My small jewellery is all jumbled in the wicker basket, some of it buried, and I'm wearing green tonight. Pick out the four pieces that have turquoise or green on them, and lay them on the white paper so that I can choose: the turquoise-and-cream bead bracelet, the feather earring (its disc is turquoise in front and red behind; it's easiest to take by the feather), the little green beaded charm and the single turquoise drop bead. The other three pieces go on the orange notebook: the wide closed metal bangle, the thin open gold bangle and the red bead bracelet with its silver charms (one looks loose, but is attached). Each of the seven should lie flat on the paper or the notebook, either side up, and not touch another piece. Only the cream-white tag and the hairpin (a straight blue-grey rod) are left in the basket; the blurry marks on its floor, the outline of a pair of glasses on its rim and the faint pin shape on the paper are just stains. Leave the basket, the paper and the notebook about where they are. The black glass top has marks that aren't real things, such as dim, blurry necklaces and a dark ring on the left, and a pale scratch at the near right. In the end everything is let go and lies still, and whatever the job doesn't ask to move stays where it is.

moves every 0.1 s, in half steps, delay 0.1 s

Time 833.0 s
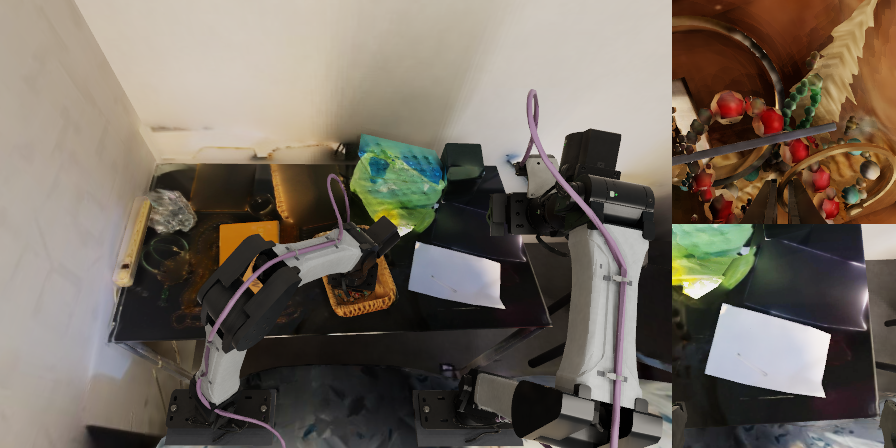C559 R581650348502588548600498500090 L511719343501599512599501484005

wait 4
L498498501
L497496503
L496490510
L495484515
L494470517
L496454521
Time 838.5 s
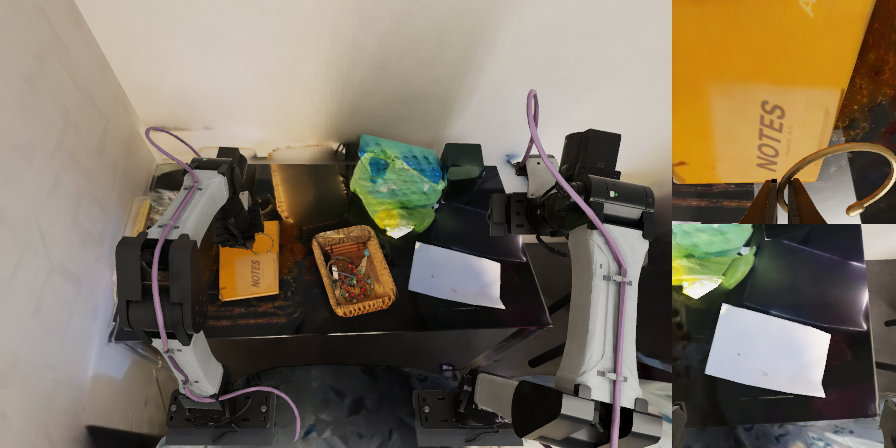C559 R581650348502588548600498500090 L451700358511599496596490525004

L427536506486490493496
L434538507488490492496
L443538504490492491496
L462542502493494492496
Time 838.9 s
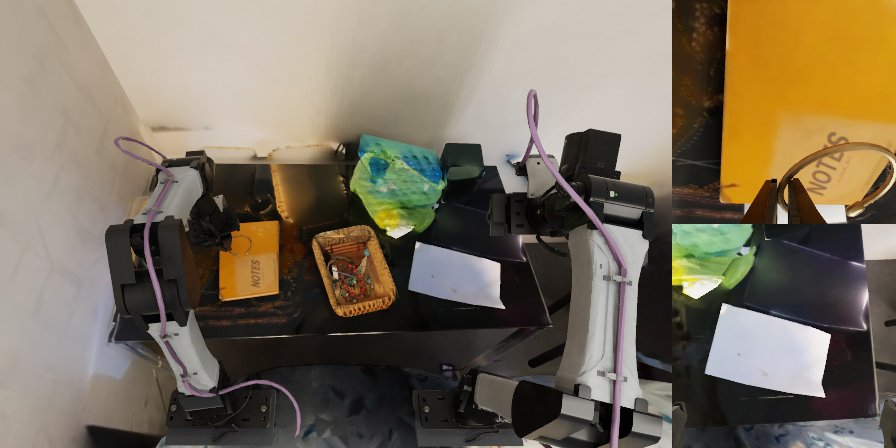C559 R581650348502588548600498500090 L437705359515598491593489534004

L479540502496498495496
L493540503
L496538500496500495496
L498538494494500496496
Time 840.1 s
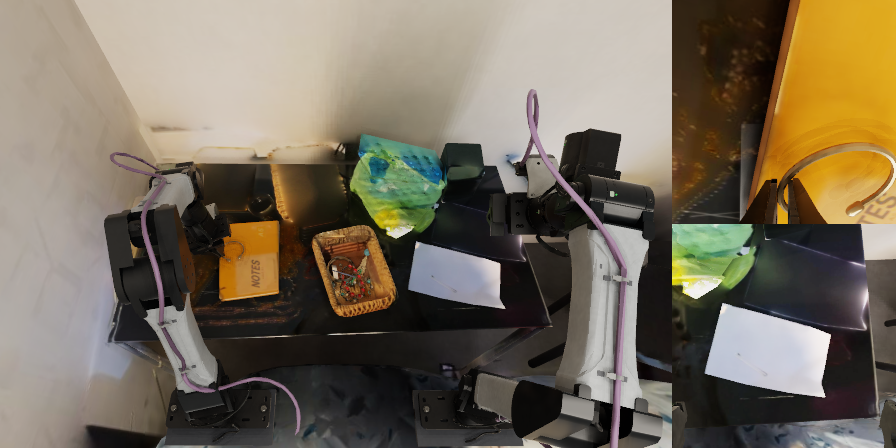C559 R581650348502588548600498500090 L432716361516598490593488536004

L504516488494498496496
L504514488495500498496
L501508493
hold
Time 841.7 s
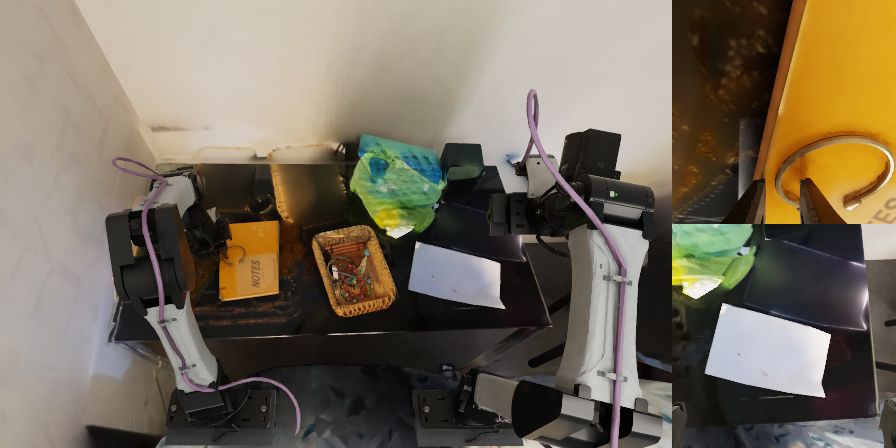C559 R581650348502588548600498500090 L433718359518598487592488536016

L533438502508528499500
L548430502512540497500
L561428501514550498500
L565430502516554498500
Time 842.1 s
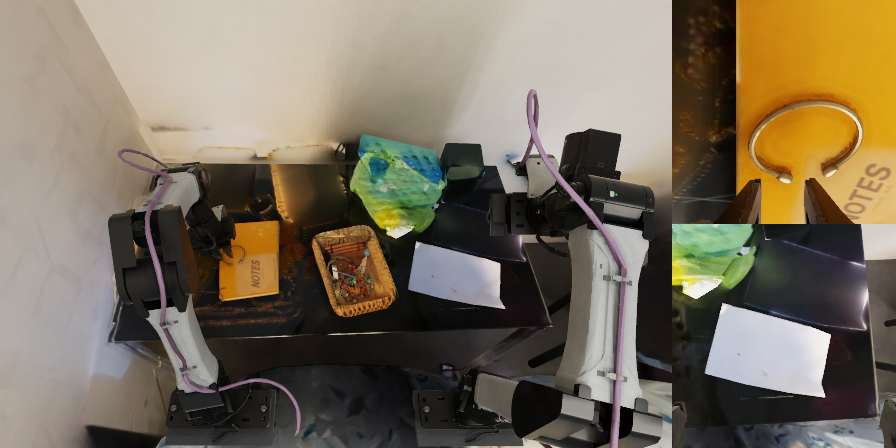C559 R581650348502588548600498500090 L437713359518597486596486524019

L563432500516554498500
L560434499516554498500
L560434499516556498500
L560436499516556498500
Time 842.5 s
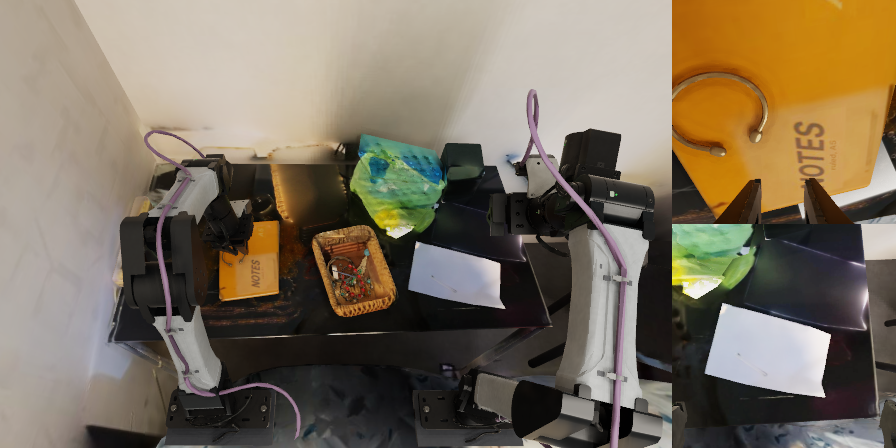C559 R581650348502588548600498500090 L447707358516598486599484497019

L562444499516556496500
L564450498516556496500
L566458497517556495500
L568464498518556497500
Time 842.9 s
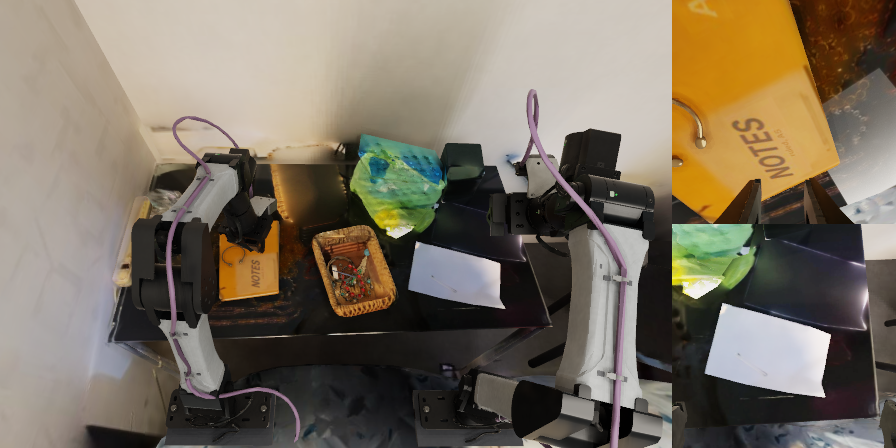C559 R581650348502588548600498500090 L458703357514598486593482469019

L572466501520556496500
L572470503520556496500
L569470506522554495500
L569470511523554493500
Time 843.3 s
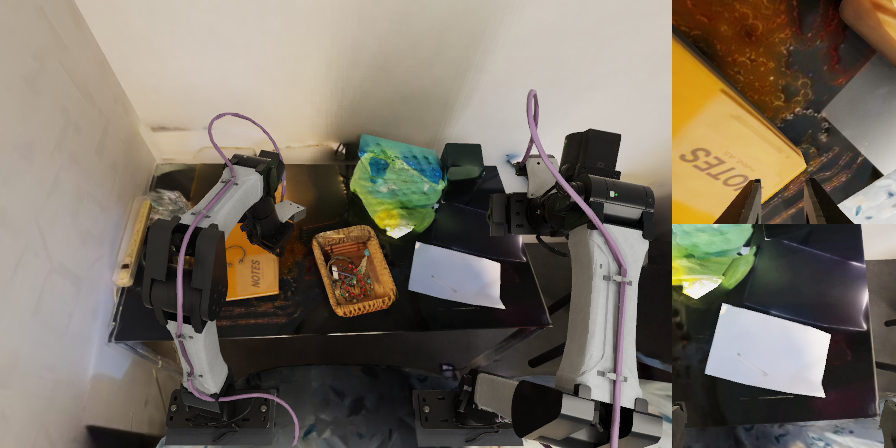C559 R581650348502588548600498500090 L469702355512598485580482443019

L570470513523554493500
L572472514523556493500
L574474513521556494500
L575480510521556494500
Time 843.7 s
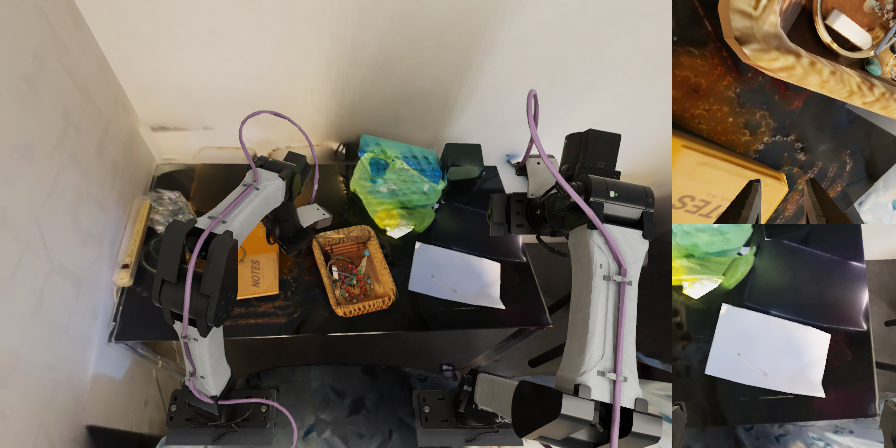C559 R581650348502588548600498500090 L480701354512599489561484422019

L574486511519556494500
L573492509518556497500
L574496511518556497500
L571498510518556497500
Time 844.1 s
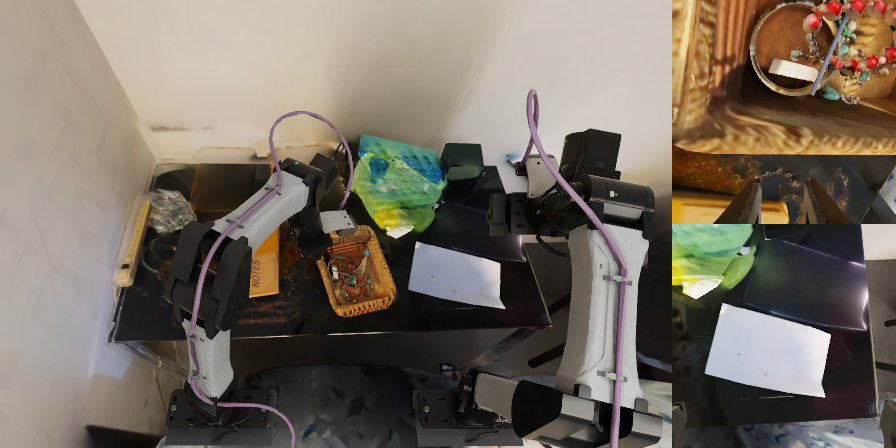C559 R581650348502588548600498500090 L492700353512599491536487408019

L567506512518554497500
L561510512516550496500
L546508514516540496500
L540508514514534497500
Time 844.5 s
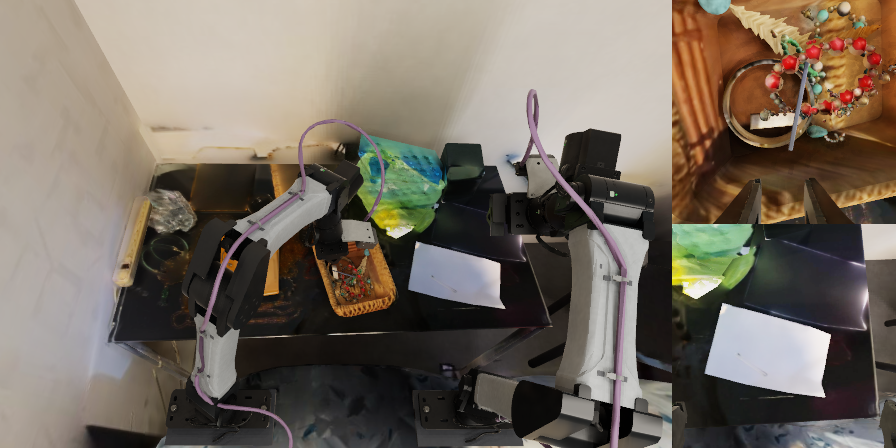C559 R581650348502588548600498500090 L501703352511599492511491401019

L534506514514528497500
L533508512512524497500
L531508513512520497500
L527506513512518497500
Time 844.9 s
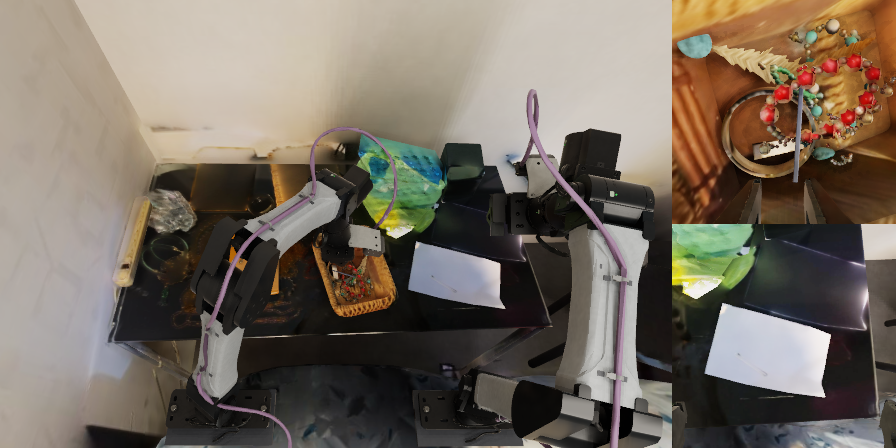C559 R581650348502588548600498500090 L505705352511599493498493400019

L522506513510514498500
L520508511510512498500
L516510508508510499500
L516508507506508500500
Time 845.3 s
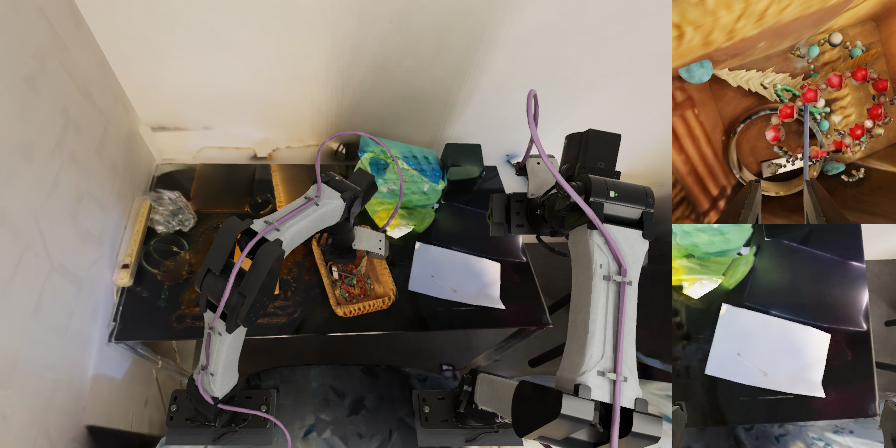C559 R581650348502588548600498500090 L507707353512599495492496400019

L510506504504506500500
L508504503504504500500
L508500503504504500500
L505500502
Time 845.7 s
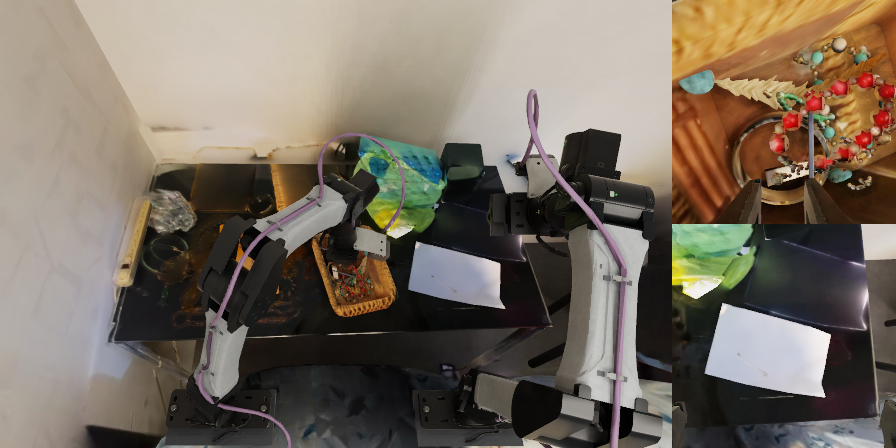C559 R581650348502588548600498500090 L508708353512599495490496401019

L505500502
L505500502
hold
hold
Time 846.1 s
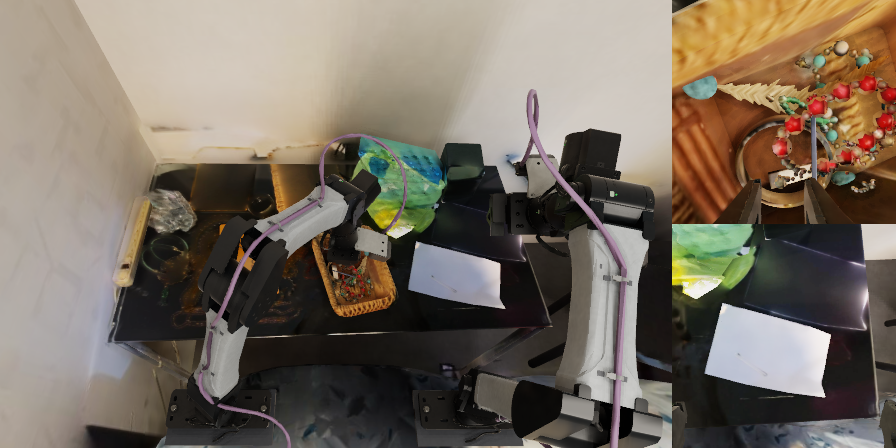C559 R581650348502588548600498500090 L509708354512599496488498401019

hold
hold
L501516502500496500500
L502530504500492500500
L501530502500492500500
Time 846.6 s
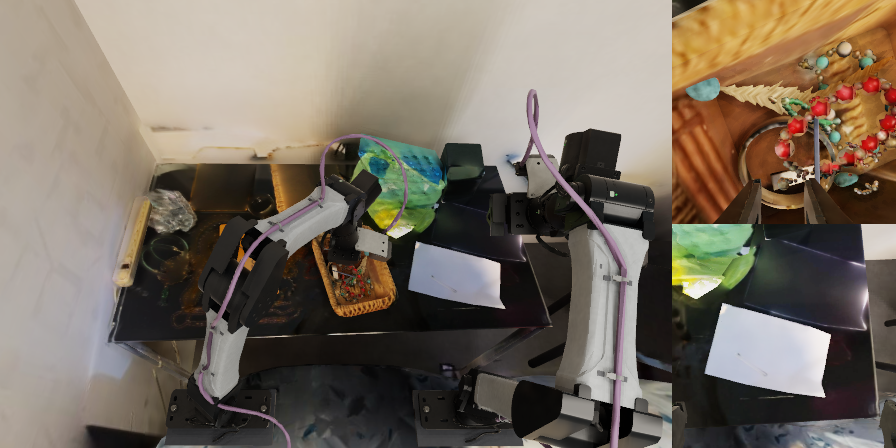C559 R581650348502588548600498500090 L509709354512599497488499401019

L501530502500494500500
L502526506
L504520505
L502520504
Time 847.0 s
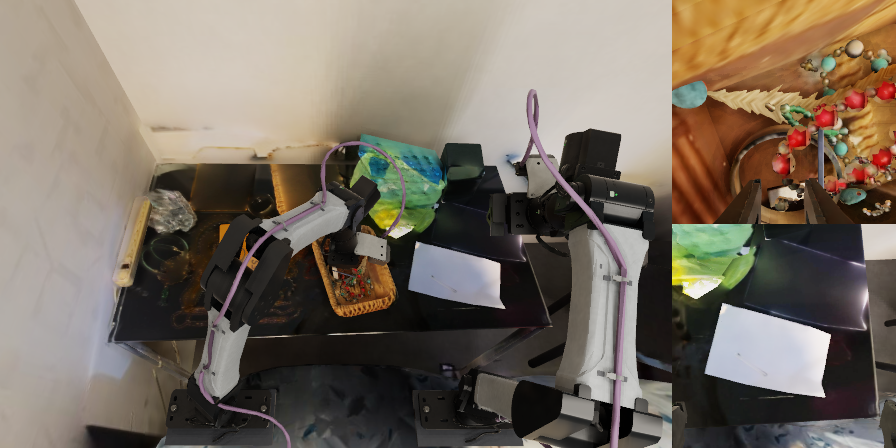C559 R581650348502588548600498500090 L509713354512599497489498401019

L501520502
L501520502
L501520502
L501520502
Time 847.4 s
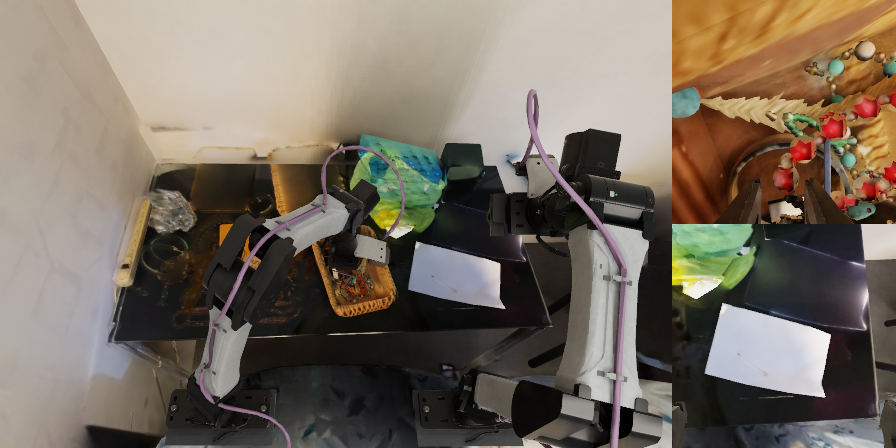C559 R581650348502588548600498500090 L509716354512599497489499401019

L501516502
L500512500
L500506500
L500504500
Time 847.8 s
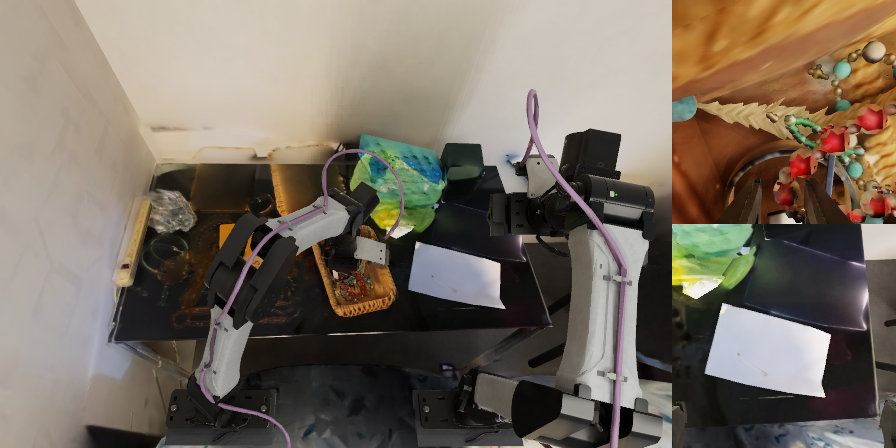C559 R581650348502588548600498500090 L509718354512599498489499401019

hold
hold
hold
hold
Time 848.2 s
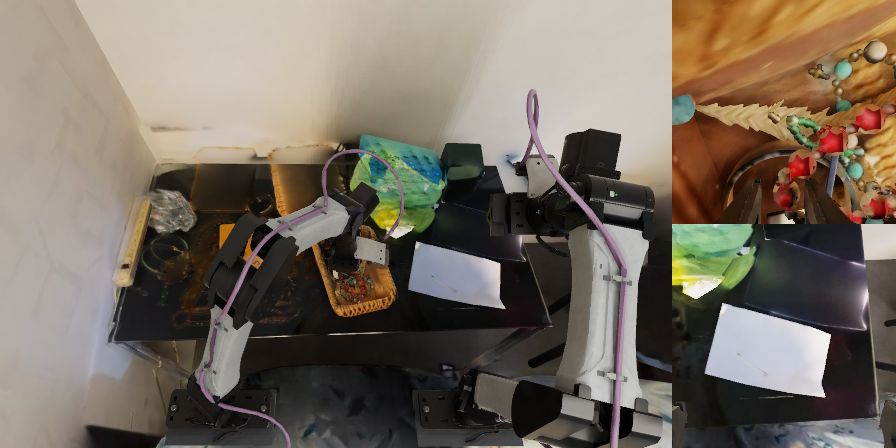C559 R581650348502588548600498500090 L509718354512599498490499400019

L500502500499498498480
L500502500499498498480
L500502500499500498494
hold
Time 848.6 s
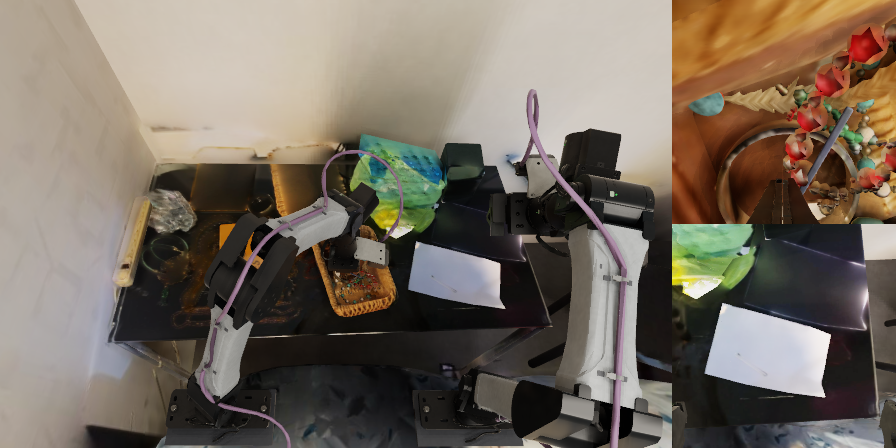C559 R581650348502588548600498500090 L509719354512599498491499400000

hold
hold
hold
hold
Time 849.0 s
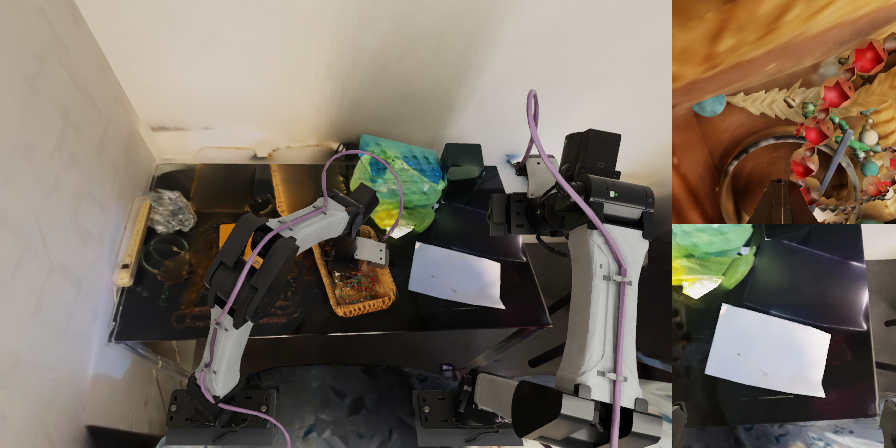C559 R581650348502588548600498500090 L509719354512599498491499400000

hold
hold
hold
L499492498
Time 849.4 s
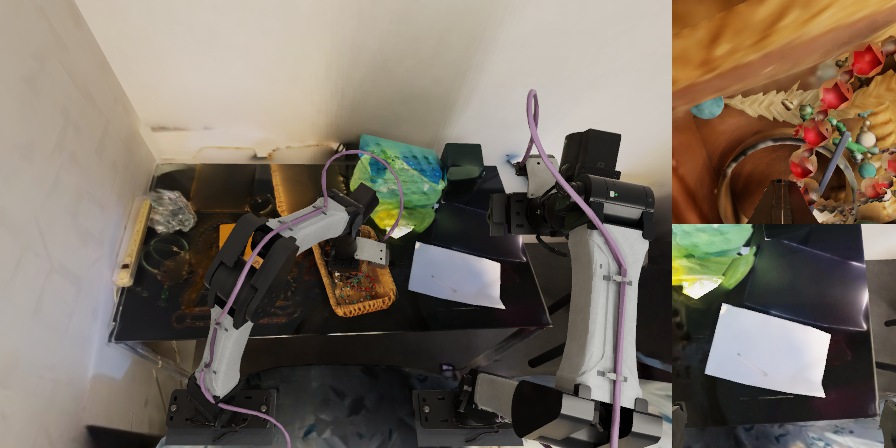C559 R581650348502588548600498500090 L509719354513599498491499400000

L499484498
L505470485501506502522
L510456472501514502522
L517452461502520499516
L522450459504524498500
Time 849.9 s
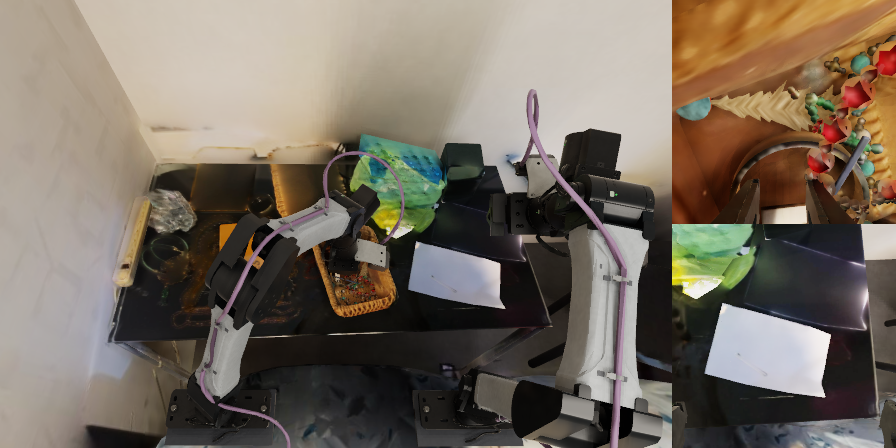C559 R581650348502588548600498500090 L509719352511599495489497401021

L520450464505522496500
L513458469505518496500
L507466474504514498500
L505470481504512498500
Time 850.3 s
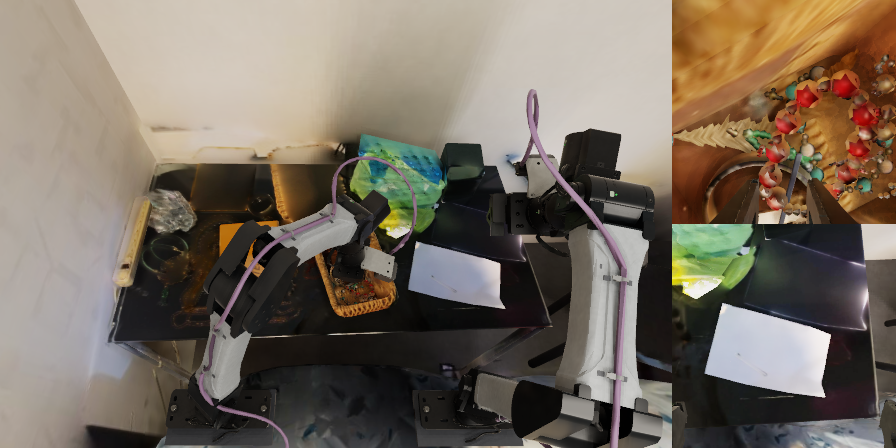C559 R581650348502588548600498500090 L513715346511599494478497402022

L508470482505510496500
L507468484505510496500
L508466484505510496500
L511466485507512495500
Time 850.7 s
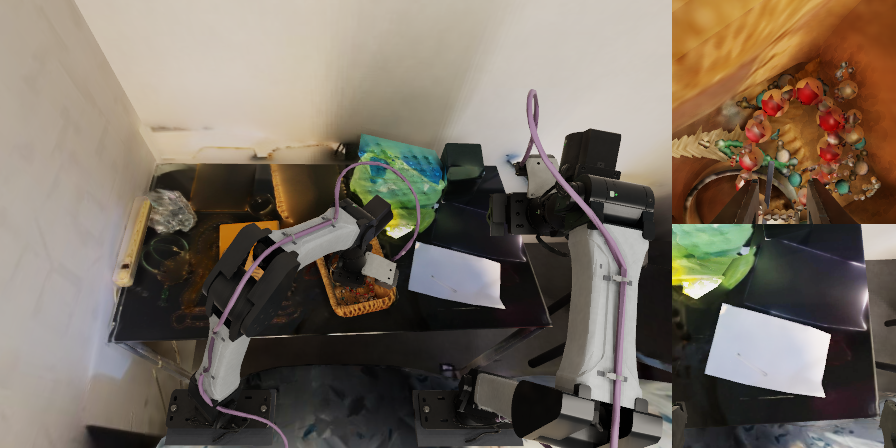C559 R581650348502588548600498500090 L513715343510599493474496404022

L507468486507510495500
L505470491505506496500
L504472498505504496500
L504472500505502496500
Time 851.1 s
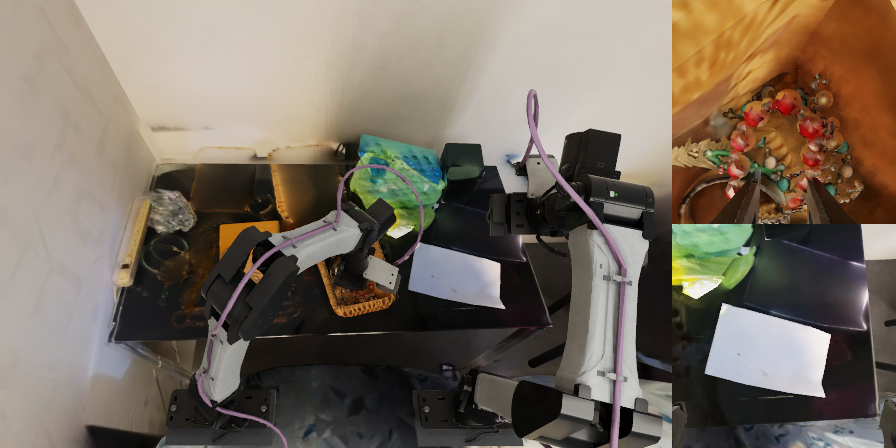C559 R581650348502588548600498500090 L514714341510599493470496405022

L504472500505502496500
L504472500505502496500
L505474502505502496500
L505482502
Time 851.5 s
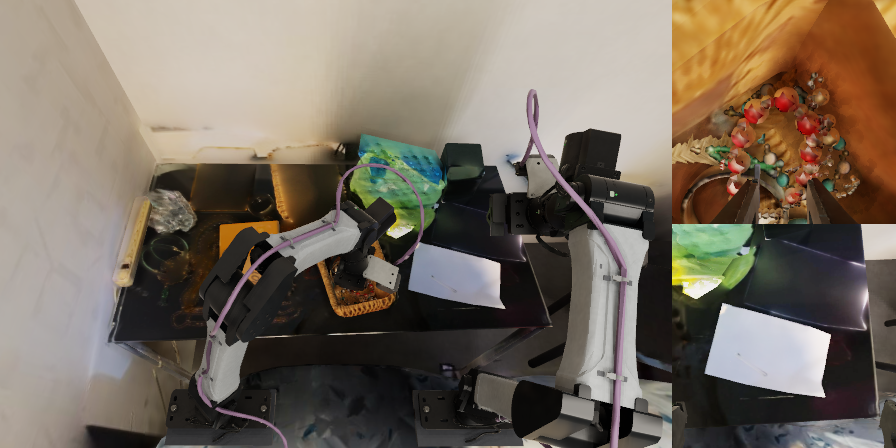C559 R581650348502588548600498500090 L514713341511599493470497405022

L503490503
L503496503
L503498503
L503498503
L502498504
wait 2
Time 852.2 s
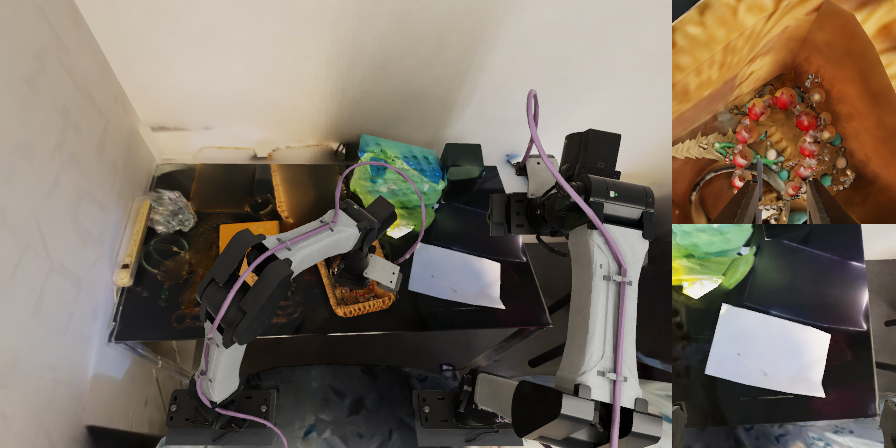C559 R581650348502588548600498500090 L514711341512599494469498405022

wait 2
L500508494496502500500
L498514490493502499500
L497516488491502499500
L497522486491502499500
L496528484490502502500
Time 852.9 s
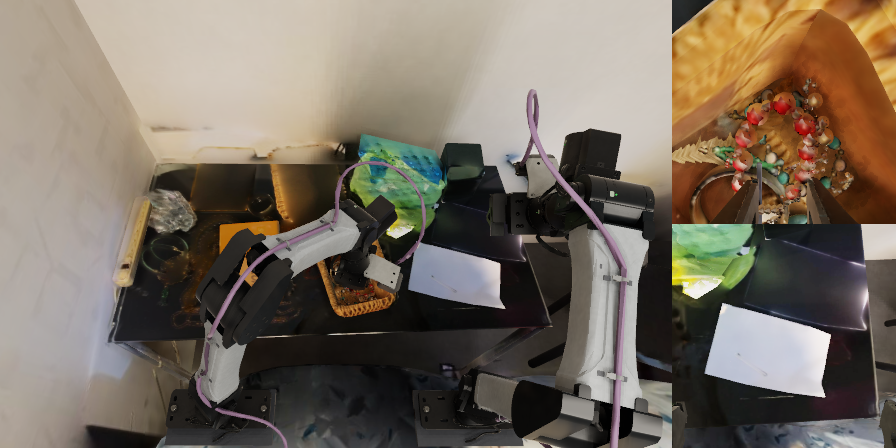C559 R581650348502588548600498500090 L515711340513599493468498405022

L493532483490502502500
L491538482488502503500
L490542480486502503500
L493540483488502503500
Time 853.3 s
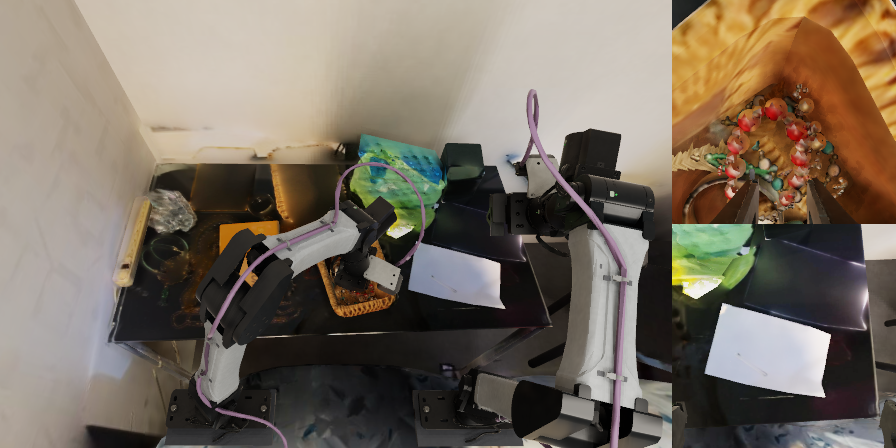C559 R581650348502588548600498500090 L515711339514599491467496406022

L492538486491502504500
L493538488491500506500
L491536489491500506500
L491534489491500506500
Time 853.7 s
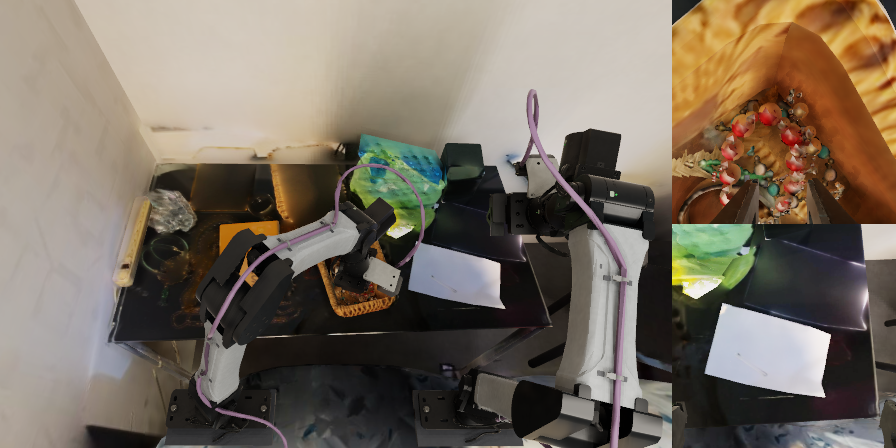C559 R581650348502588548600498500090 L515712338515598490466496406022

L489534489491500506500
L492530490493500505500
L495518493
L499506498
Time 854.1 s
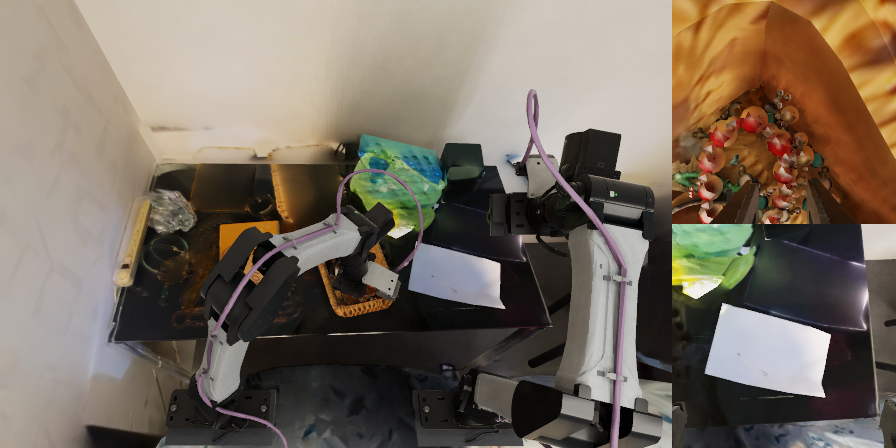C559 R581650348502588548600498500090 L514716337512598487466492406022

hold
hold
hold
L500504500
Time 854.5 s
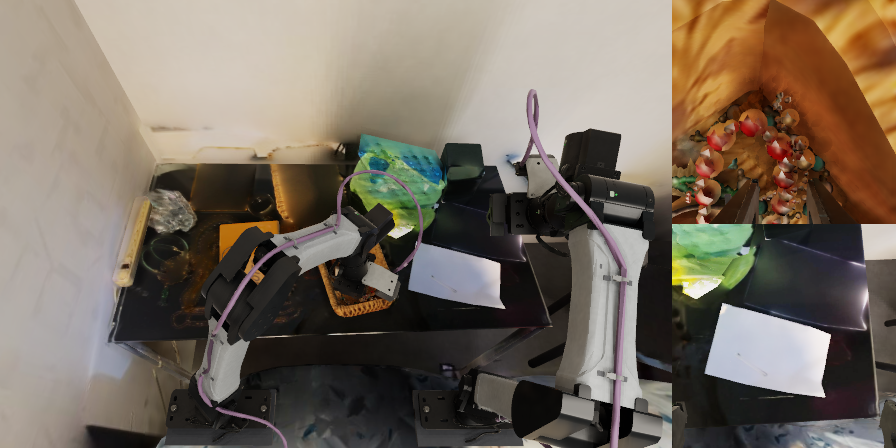C559 R581650348502588548600498500090 L514716337512598487466492406022

L500510500
L500514500
L500518500
L500520500
L500518500
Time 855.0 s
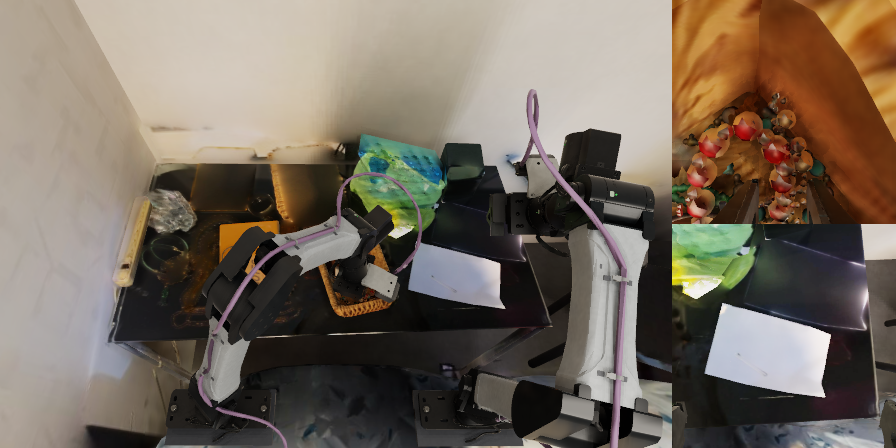C559 R581650348502588548600498500090 L514718337512598487466492406022

L501512502
L501506502
hold
hold
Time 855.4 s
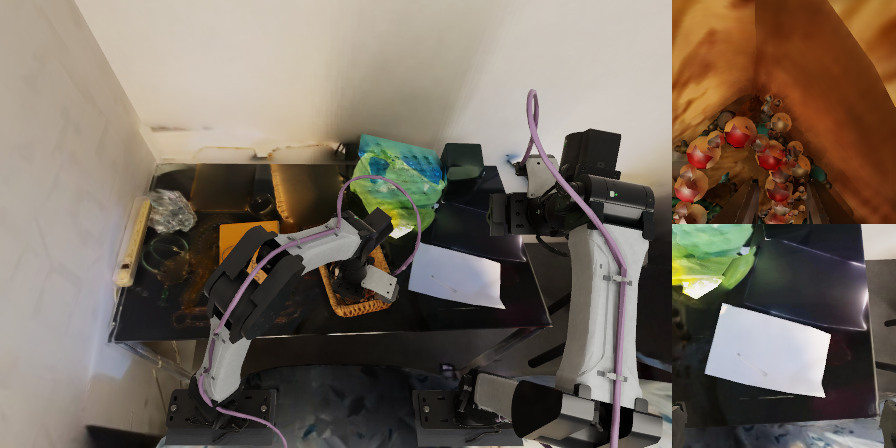C559 R581650348502588548600498500090 L514719337512598487466492406022

hold
L500502500498500501478
L500502500498500501478
L500502500498500501482
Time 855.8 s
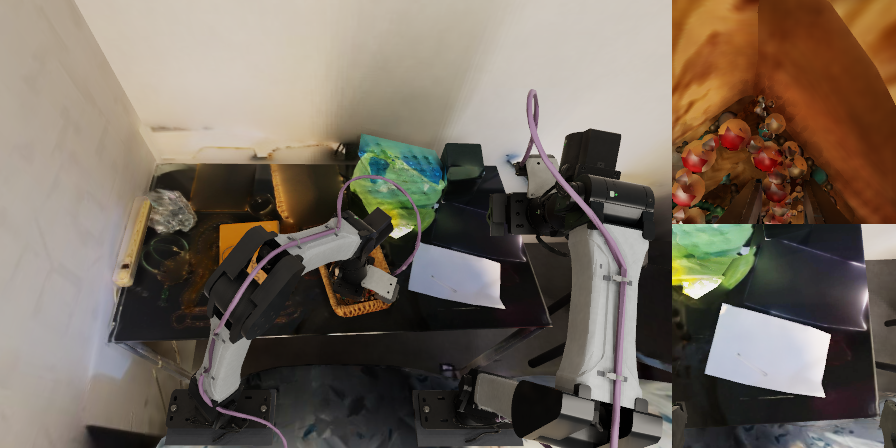C559 R581650348502588548600498500090 L514719337513598487466492406019

L499502503500500500482
L499502503500500500482
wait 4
L499498503
L499494503
L498486505
L499476507
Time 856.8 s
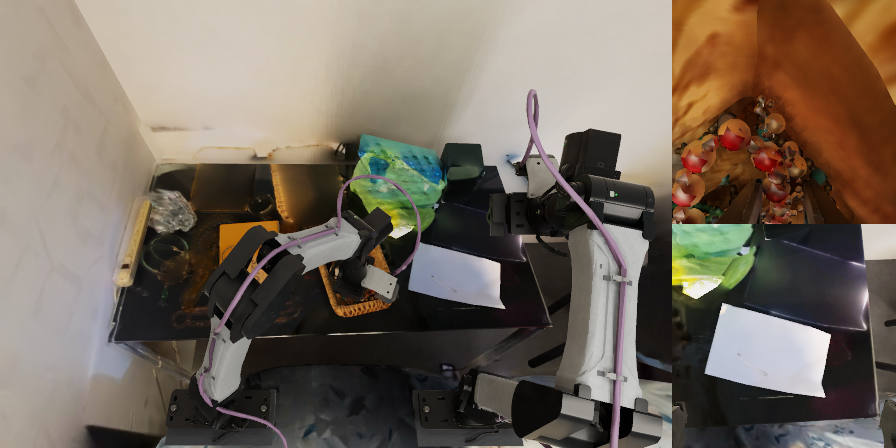C559 R581650348502588548600498500090 L514720337513598486466491406018

L498462512
L499450513
L498432512
L497416508
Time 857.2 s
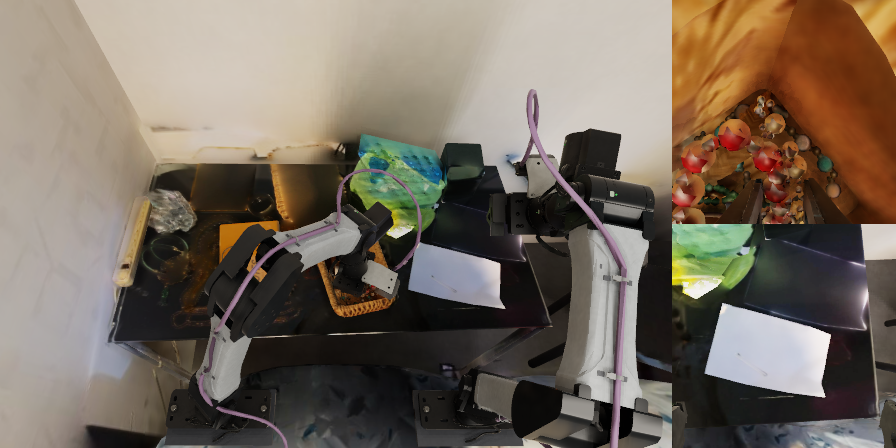C559 R581650348502588548600498500090 L514716339513598486466491406018

L494406502
L493400499
L491408493
L491418493
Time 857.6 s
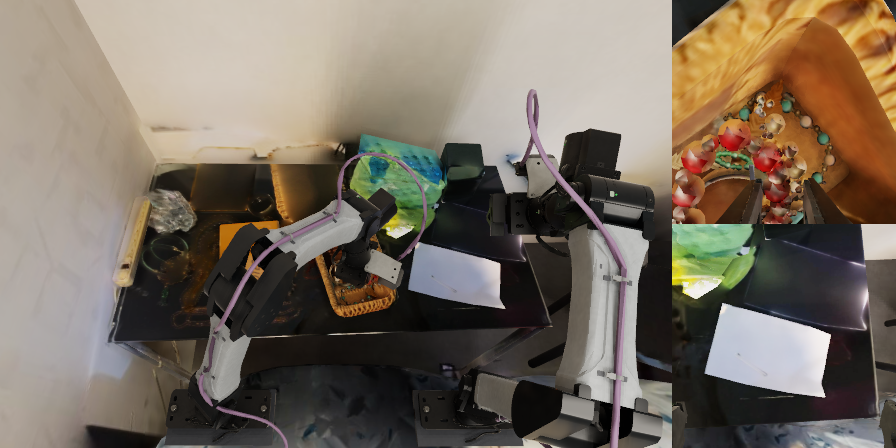C559 R581650348502588548600498500090 L515708340512598485466490406018

L491436493
L493450494
L494458496506500498490
L497460499507500495490
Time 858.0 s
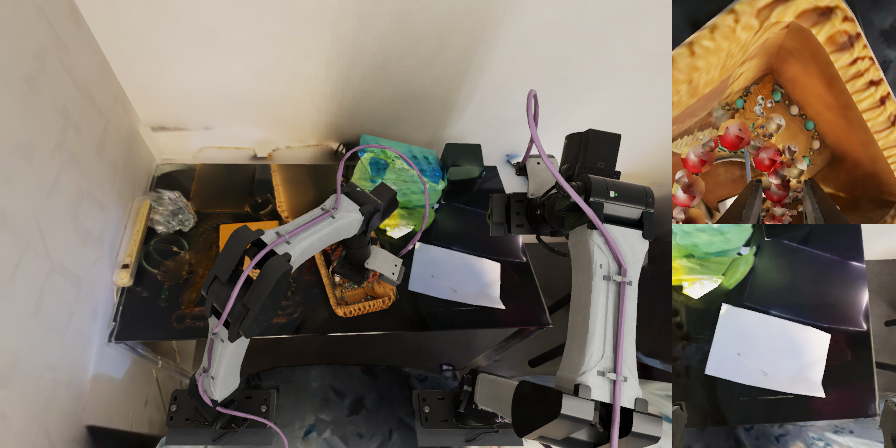C559 R581650348502588548600498500090 L514704340511598484466488407018

L501460502509500494490
L501460502509500494490
L501464502507500495490
L501476502506500498490
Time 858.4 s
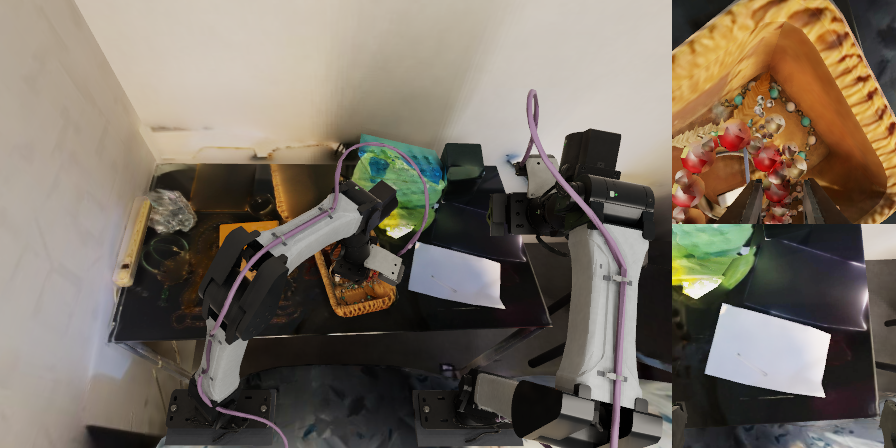C559 R581650348502588548600498500090 L514701339512598485466490406018

L498492501
hold
L498506501
L500506500
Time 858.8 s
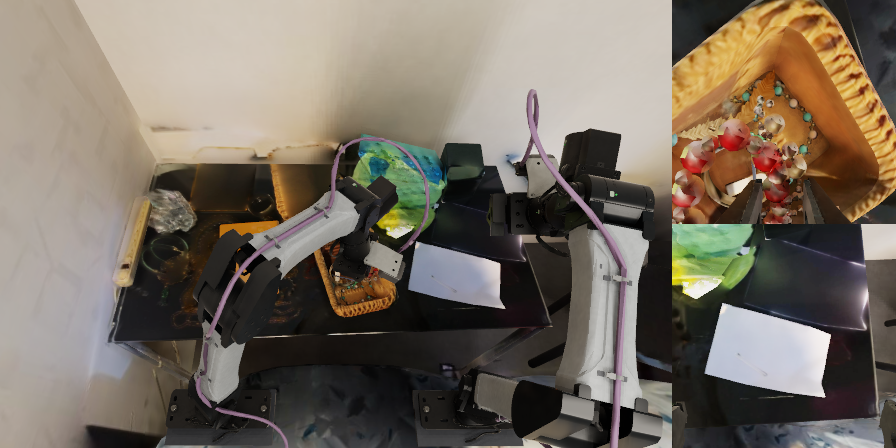C559 R581650348502588548600498500090 L514698340513598487466492406018

L500504500
L500504500
L500504500
L500504500
L502504499
L500504500
hold
L492504501500494500490
L485504500500490500490
L462502502500476500490
L445498507499466498490
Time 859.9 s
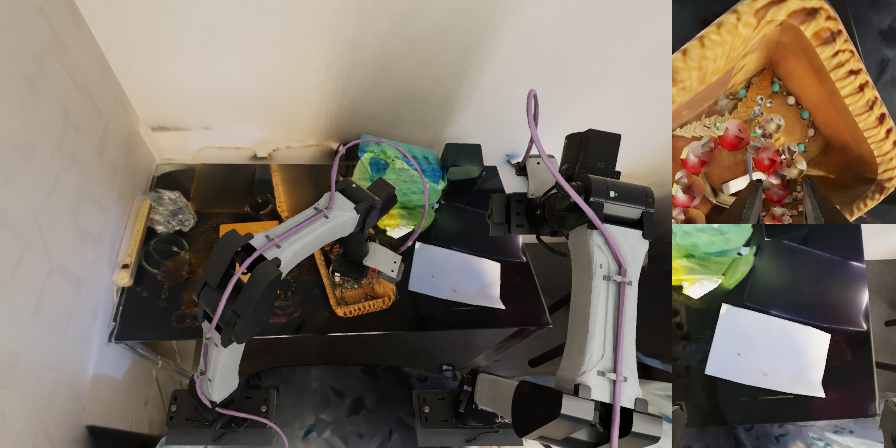C559 R581650348502588548600498500090 L513699339512598486468491406018

L431488515503456497490
L429484516505450496490
R487510501498504501460 L428486514505448496490
R476522499496508502460 L430490513505448496490
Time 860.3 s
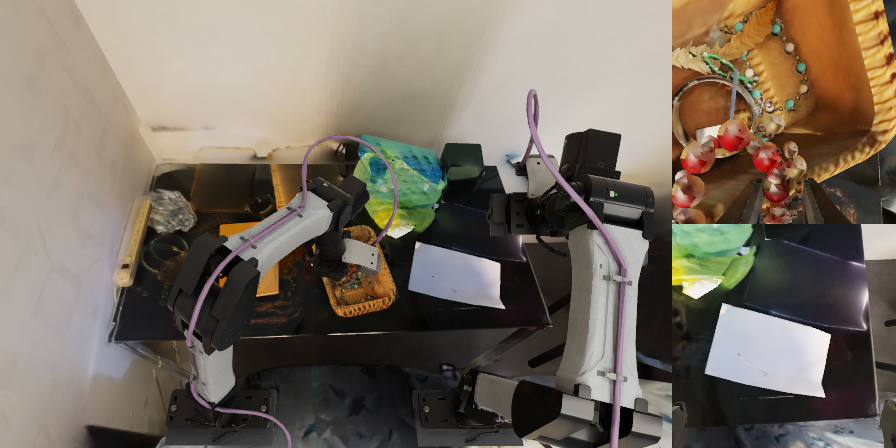C559 R580650348502588548600498500081 L501699340513598488489489401018

R454542499493514503460 L437492515505452496490
R445552498493522503468 L443494514506456498490
R445550498494528502478 L451494513506462498490
R449548501494532502493 L454496510504464498490
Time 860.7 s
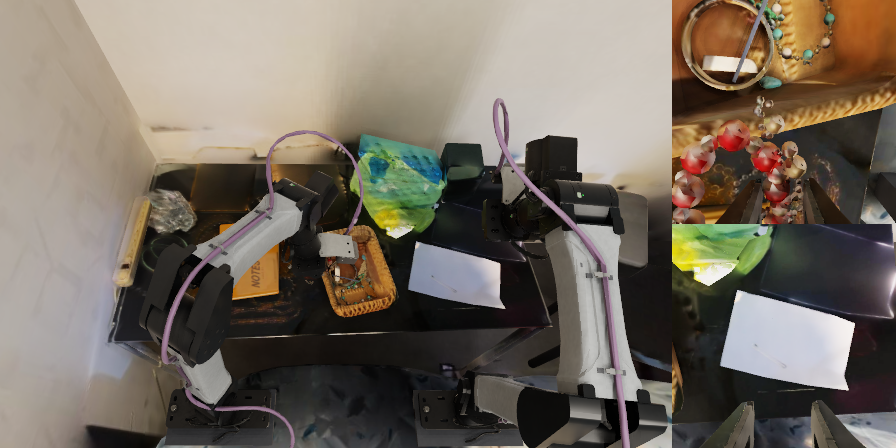C559 R571658347501591542600500499023 L490698342516598492513490401018

R451548502497536503500 L454498510504466498490
R450552505497536503500 L454498510504466498490
R467540505496532502500 L466498507504474498490
R466542507496532502500 L466502507504474498490
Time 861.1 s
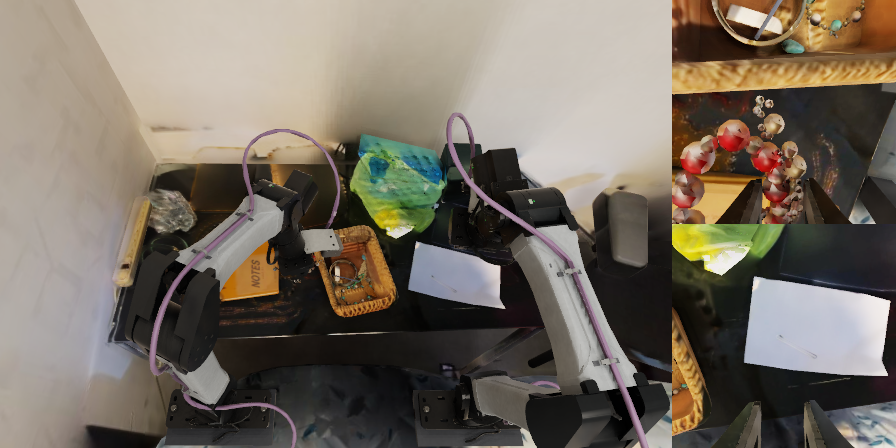C559 R561666347503593537599501488020 L482698343517598495530490405018

R460548508494532502500 L463506509506472498490
R446560505492532501500 L456510509504468498490
R460548503494528500500 L465506510506474498490
R463548504496530500500 L468508511506474500490
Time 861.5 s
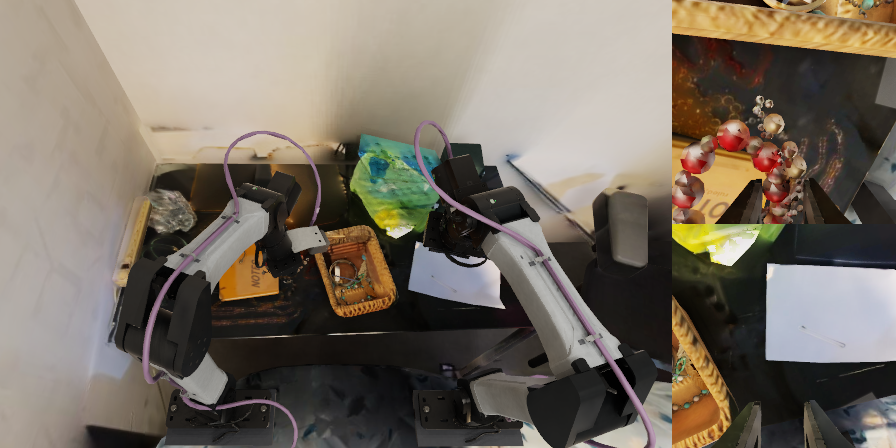C559 R552674347505595532598502478020 L476699343517598497542490410018

R460550503496530500500 L465512510506472500490
R447560502492530501500 L457514511506468500490
R460550503494526500500 L468510511506474500490
R462550502494528500500 L468510513506474500490
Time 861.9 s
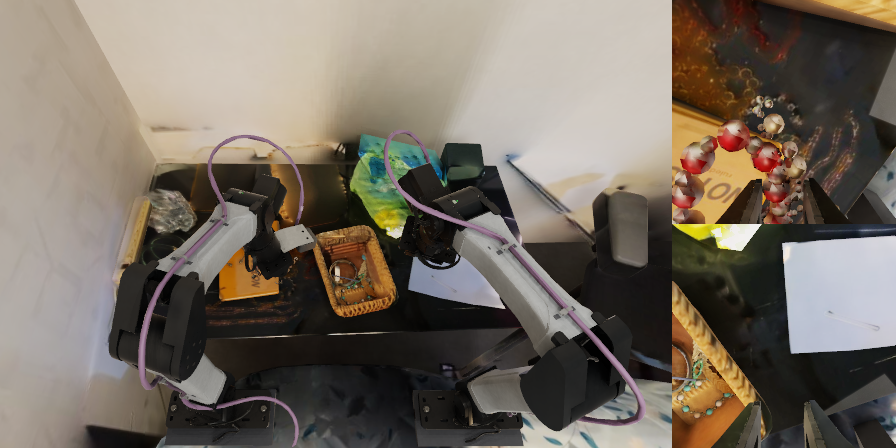C559 R544681347507596527595502468020 L470702344517599499554490417018

R460550501494528500500 L467512514506474500490
R445562498491528499500 L456514514506468500490
R461550499493524499500 L466510512506474500490
R459548499493526499500 L470514510506476500490
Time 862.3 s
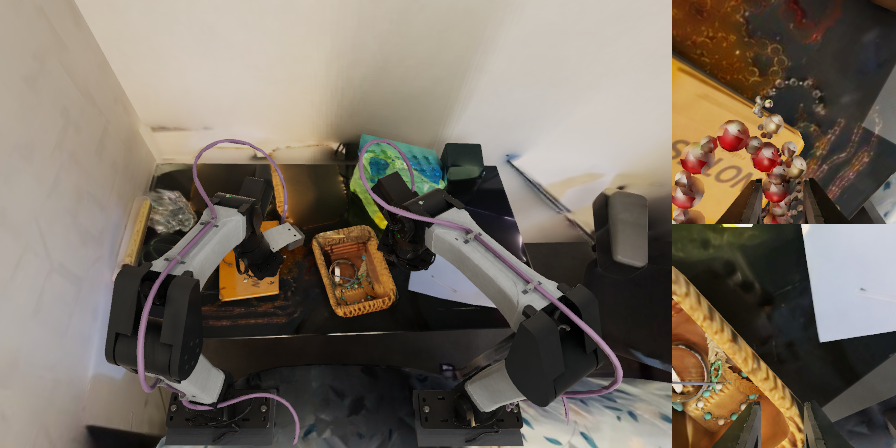C559 R535690347508597522591501458020 L465704345516599501565490425018

R455546501494528500500 L470518512508478499490
R440554501492528501500 L465526510506474500490
R451540502494522502500 L472518511506480500490
R454532504497522503500 L484522513508486499490
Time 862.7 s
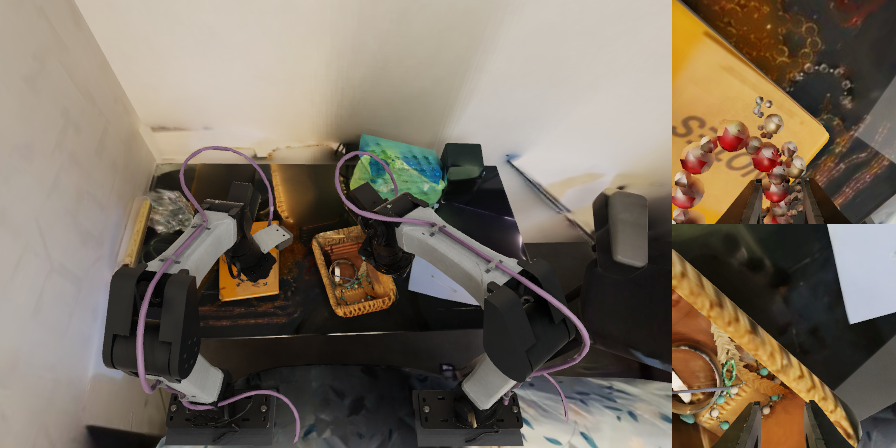C559 R528699347511598516586499449020 L460708345516599503573490433018

R460528503497520503500 L490528513508490499490
R460530501495518504500 L490534508506492500490
R465530499494516502500 L493532509504492500490
R473524498494514502500 L494528511504494500490
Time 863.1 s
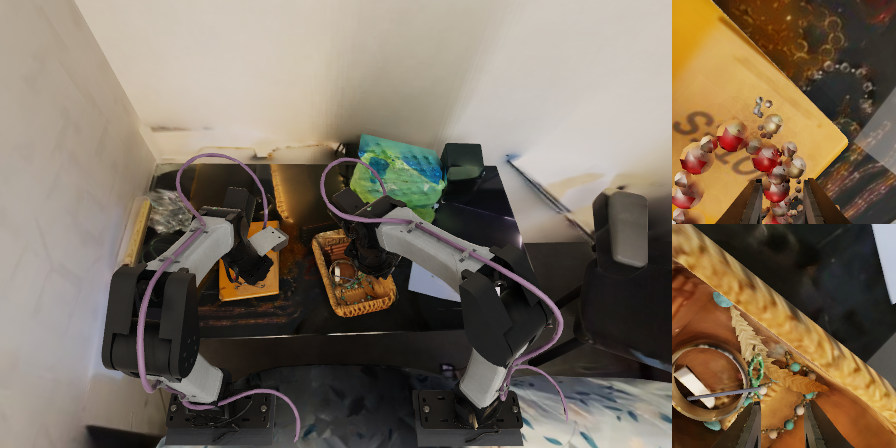C559 R521704348510599513582499442020 L458711345516599505576491436018

R476516499496512502500 L493528509503494501490
R484510498497508499500 L493522505
R488510498497506499500 L495522504
R490512497 L495522504
